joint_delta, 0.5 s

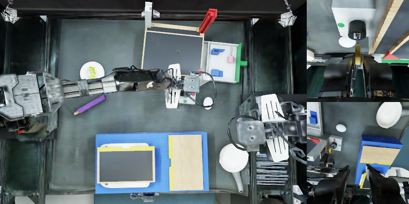R joints 5 -39 24 2 86 -1, -31 -256 296, -5 31 -95, -99 -14 1, 32. L joints 14 31 -6 -32 24 41, 96 -144 101, -6 -71 -71, 100 -7 -1, 7. Camera -4 5 848, 8 -2 -100, 0 -100 2

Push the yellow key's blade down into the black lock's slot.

R500500500500500500501 L499510505495500518493
